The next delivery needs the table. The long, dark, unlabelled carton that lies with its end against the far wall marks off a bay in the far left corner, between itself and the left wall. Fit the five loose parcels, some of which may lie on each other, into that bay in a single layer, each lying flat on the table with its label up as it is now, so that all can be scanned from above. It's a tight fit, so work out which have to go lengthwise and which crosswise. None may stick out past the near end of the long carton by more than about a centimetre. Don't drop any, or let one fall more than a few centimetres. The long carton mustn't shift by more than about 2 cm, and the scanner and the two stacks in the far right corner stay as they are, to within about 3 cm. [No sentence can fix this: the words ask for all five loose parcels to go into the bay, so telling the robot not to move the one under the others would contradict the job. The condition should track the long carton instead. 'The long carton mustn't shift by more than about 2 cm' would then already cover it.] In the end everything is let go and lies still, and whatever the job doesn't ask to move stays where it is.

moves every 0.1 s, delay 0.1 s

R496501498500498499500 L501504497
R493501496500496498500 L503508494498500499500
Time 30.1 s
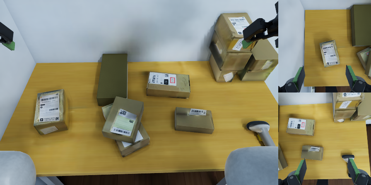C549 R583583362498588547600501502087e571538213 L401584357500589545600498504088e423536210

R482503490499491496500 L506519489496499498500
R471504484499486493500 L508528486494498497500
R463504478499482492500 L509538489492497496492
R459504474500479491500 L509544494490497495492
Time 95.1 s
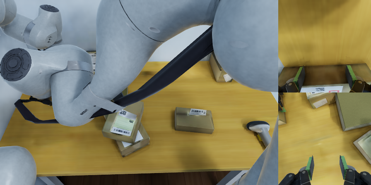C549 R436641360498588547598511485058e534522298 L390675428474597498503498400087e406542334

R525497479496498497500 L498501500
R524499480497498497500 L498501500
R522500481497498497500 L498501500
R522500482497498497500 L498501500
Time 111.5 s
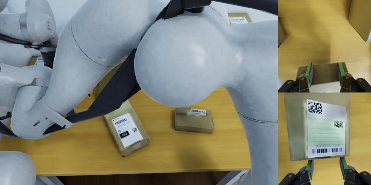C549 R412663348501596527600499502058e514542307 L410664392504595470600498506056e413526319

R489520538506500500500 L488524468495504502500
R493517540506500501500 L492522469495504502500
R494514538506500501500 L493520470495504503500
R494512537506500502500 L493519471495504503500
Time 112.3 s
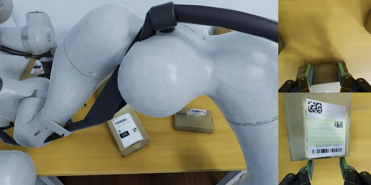C549 R411672348503596526600496503058e510549308 L409673392504595470600497506056e412530323

R491503523503501503500 L493504486499504503500
R491504519503501503500 L493503489500504503500
R491504519503501503500 L493503489500504503500
R491506516502501503500 L492503492500504503500
R491507513502501503500 L492503494501504503500
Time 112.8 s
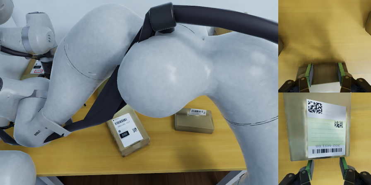C549 R411673348503596526600496503058e509549308 L409673392504596471600497506056e412530324

R491507513502501503500 L492503495501504503500
R491507510501500503500 L492503497502504503500
R491507508501500503500 L492502499502504503500
R491507507501500503500 L492502500502504503500
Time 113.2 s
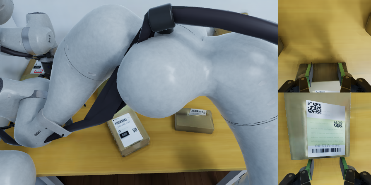C549 R411673348503596526600497503058e509549308 L409674392504596471600497506056e412530324

R491507506 L492502501503504503500
R492507506 L492502501503504503500
R492507506 L492502501503504503500
R492507506 L492502500502504503500
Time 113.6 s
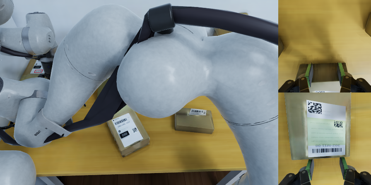C549 R411673348502596526600497503058e509549308 L409674393504596471600497506056e412530324

R492507506 L492502499502504503500
R492507506 L493502498502504503500
R492507506 L493502498501504503500
R493507506 L493502497501504503500
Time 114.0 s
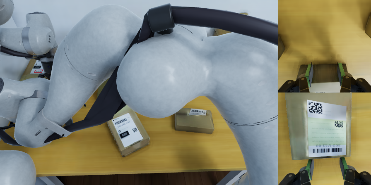C549 R410673348502596526600498503058e509550309 L408674393504596472600498506056e412530324

R495505506 L493501497501504503500
R497503504 L494501497501504503500
R499500503 L494501497501504503500
R500498502 L494501497501503502500
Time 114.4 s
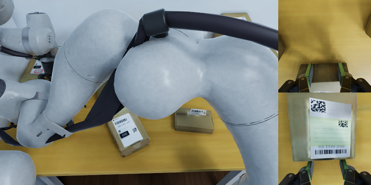C549 R409675349500596527600499503058e508552309 L408674393504596472600498506056e412530324

R500497502 L494501497501503502500
R500497502 L494501497501503502500
R500497502 L494501497501503502500
R500497502 L494501496501503502500
R501498502 L494501496501503502500
R501498501 L496500496500503502500
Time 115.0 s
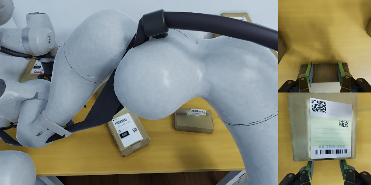C549 R408675349500596527600499503058e508552309 L408674393503596473600499505056e412530324

R501498501 L497500496500503501500
R501498501 L497499496
R501498501 L497499496
R501498501 L497499496
R501498501 L497499496
R501498501 L497499496
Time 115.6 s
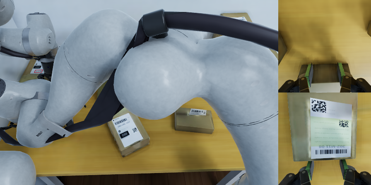C549 R408675349500596527600499503058e508552309 L407674393502596473600499504056e412530324

R502498501 L498499496
R502499501 L499499496
R502499500 L499499496
R502499500 L500499496
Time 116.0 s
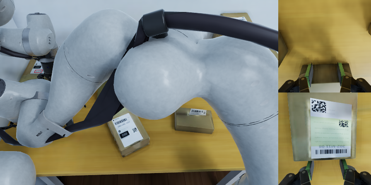C549 R408675349500596527600499503058e508552309 L407675393501596473600499503056e412530324

R502499500 L500499496
R502499500 L500498498
R502499500 L500498500
R502499500 L500494505
R502499500 L499490510
R502499500 L499477512
R502499500 L499464513
R502499500 L499451509501500500500
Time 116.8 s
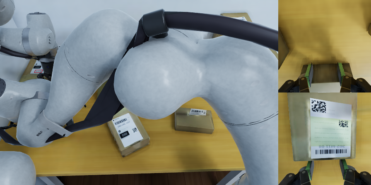C549 R408675350500596527600500502058e508552309 L406673394501596473600500502056e413529323

R501499499 L499442503
R501499498 L500440497
R501499498 L500440491501499500500
R501499498 L500442486
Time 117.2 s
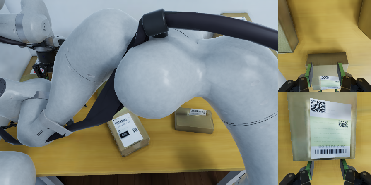C549 R408675350500596527600500502058e508552309 L406658396500597475600500502056e413524316

R501499498 L501444484502499500500
R501499498 L501458487
R500499501 L502458487
R500499503500501500500 L501456486
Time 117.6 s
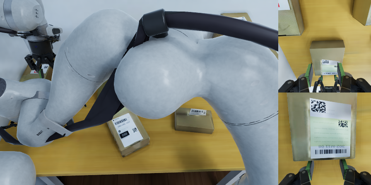C549 R408675350500596527600500502058e508552309 L405646392500597476600501503056e414518306

R499498506 L501450486501500499500
R499499506 L501459490
R498498513499502500500 L501456489
R497499519499503501500 L502454487
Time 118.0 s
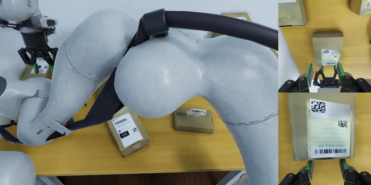C549 R408674352500596528600500501058e509552310 L405635389499597477600501502056e415515298

R496499525499503501500 L502450485502500499500
R496502520 L502459489
R496504519 L502457488
R496507518498498500500 L501454487
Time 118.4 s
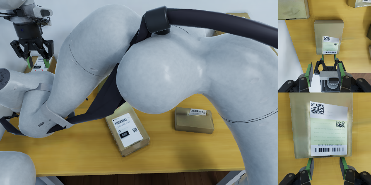C549 R409672359499596529600502498058e510552312 L404624386499598478600501502056e416512290

R496508520498497500500 L501449486502499498500
R496508515498497500500 L501459490
R496508516497497501500 L502455490
R495508516497497501500 L502453489
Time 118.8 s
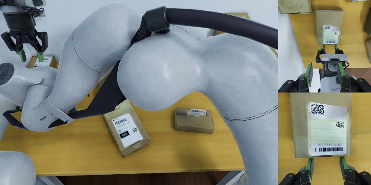C549 R409672364499596529600502499058e510553314 L403614382499598480600501503056e417511282

R495508519497496502500 L503448488501500498500
R494509514497497502500 L503457493
R492509517497497503500 L503454493502500498500
R491509521497498503500 L502451492
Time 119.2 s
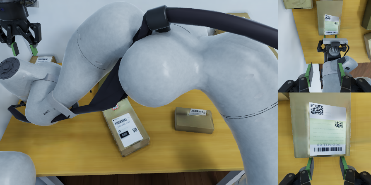C549 R410672369498596529600502501058e511554316 L403604379499598480600501502056e417510276

R490509526497498503500 L502446491502500498500
R490509521497498503500 L502455494
R490509527496499504500 L502453493
R489509533496499504500 L502452492502500498500
